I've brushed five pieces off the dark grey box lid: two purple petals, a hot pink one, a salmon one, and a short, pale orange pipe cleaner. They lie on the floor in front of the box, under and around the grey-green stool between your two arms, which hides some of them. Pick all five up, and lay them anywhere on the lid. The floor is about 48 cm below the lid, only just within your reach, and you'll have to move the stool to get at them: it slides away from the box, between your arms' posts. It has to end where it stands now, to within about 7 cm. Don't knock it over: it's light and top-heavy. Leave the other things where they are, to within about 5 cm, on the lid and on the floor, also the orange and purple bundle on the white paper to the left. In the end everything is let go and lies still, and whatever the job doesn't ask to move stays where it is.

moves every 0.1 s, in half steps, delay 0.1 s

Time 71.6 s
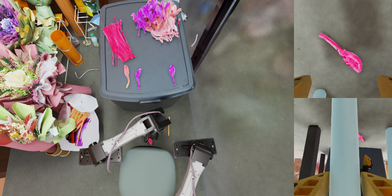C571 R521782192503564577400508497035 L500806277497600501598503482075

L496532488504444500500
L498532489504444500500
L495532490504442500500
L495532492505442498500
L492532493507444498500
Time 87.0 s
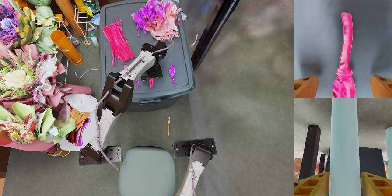C571 R521782192503564577400508497035 L503708346499600504599500514059

L524456470501504498500
L541452453503508497500
L543464446501510498500
L549484424497512501500
L544506414492512504500
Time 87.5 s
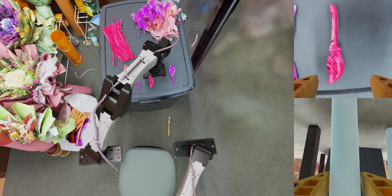C571 R521782192503564577400508497035 L509696341502600509600497509059

L541516411492510504500
L544516414495510502500
L547514413496510500500
L546514417496510500500
L544522414496510500500
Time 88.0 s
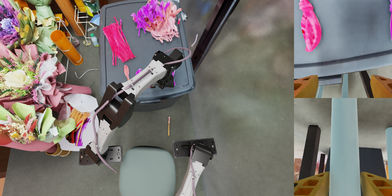C571 R521782192503564577400508497035 L518695326503600508600497500059

L544530414496510500500
L540532415496510500500
L538540414496512500500
L536544413496512500500
L534548414495510502500
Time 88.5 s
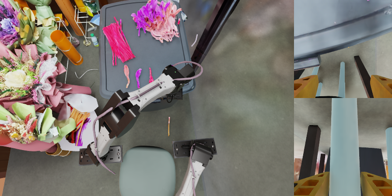C571 R521782192503564577400508497035 L528697312507599510599494491059

L529556415495510502500
L526564418495510502500
L520566422493510502500
L517574425493512502500
L514582426493512502500
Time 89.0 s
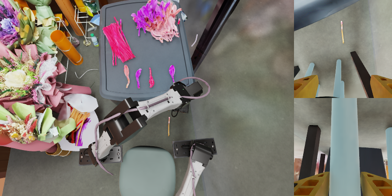C571 R521782192503564577400508497035 L536706300511599511598491483059

L508588426490512503500
L500600430490512505500
L496612435487512506500
L489622436486512510500
L482636440485512512500
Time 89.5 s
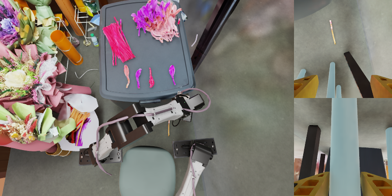C571 R521782192503564577400508497035 L542714293519598512596484476059

L477642442484514513500
L473638445485512512500
L469638450485514512500
L466640453485514512500
L463638456485514512500
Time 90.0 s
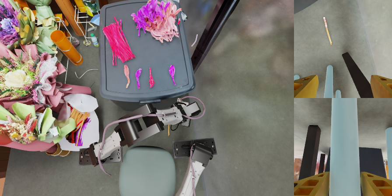C571 R521782192503564577400508497035 L545733290523597509594481472059

L458638459485514512500
L456638463488514510500
L454636464488512510500
L450638462488512510500
L447638464490510511500
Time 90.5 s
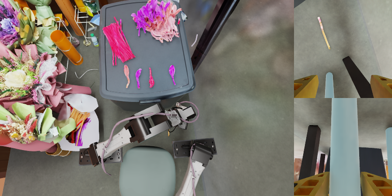C571 R521782192503564577400508497035 L546751289526596508592478467059

L446634467490510511500
L445634469490510511500
L452630474491508507500
L459622478494508504500
L463620480495506502500
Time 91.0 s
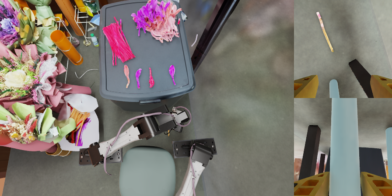C571 R521782192503564577400508497035 L543771288527596507590477464059

L461622479495506502500
L457620478494506504500
L452622474496506505500
L455622473497506503500
L455620473497506503500
